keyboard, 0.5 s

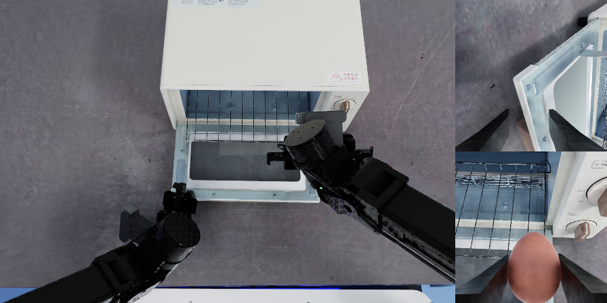R 138 700 290, -2 73 68, 100 0 3, 42. L -88 783 197, 22 66 72, 20 -75 63, 35. Camera 831, -2 93 36, 100 2 0

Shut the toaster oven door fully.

R> d70 f54 s51 q9 x11 L> x1
